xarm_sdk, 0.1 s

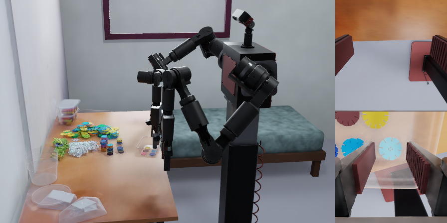R 388 -3 22, 3 -1 -100, -26 -97 0, 38. L 383 458 146, 4 -1 -100, 0 -100 1, 86. Camera 514 1776 855, -10 -93 -34, -99 11 0
right.set_servo_cartesian([388.0, -3.1, 22.3, -180.0, -1.6, -15.2])
right.set_gripper_position(380)
left.set_servo_cartesian([382.9, 458.1, 146.2, 179.2, -2.1, -0.2])
left.set_gripper_position(850)

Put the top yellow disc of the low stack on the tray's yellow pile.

right.set_servo_cartesian([388.9, -3.0, 34.6, -179.9, -1.5, -15.2])
right.set_gripper_position(387)
left.set_servo_cartesian([382.9, 458.2, 146.0, 179.2, -2.0, -0.1])
